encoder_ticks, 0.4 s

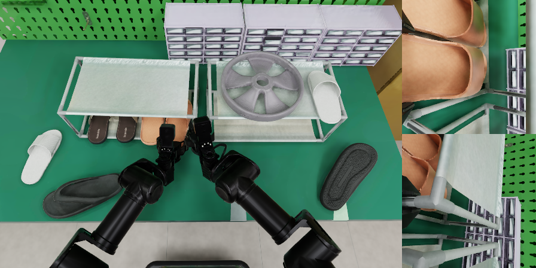R joints -32 -13 50 -82 -44 22 -33, 626 25 140, 90 24 -37, 26 -96 1, 12. L joints -22 15 -36 -80 42 30 33, 613 104 47, 83 -4 -56, -5 -100 0, 84. Camera 153 1 969, 46 0 -89, 2 -100 1
1685,1900,2620,1119,1545,2303,1672,12,1797,2215,1642,1140,2526,2393,2420,84

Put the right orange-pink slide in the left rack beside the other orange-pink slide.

1685,1900,2620,1119,1545,2303,1672,0,1725,2156,1625,1330,2486,2311,2350,97
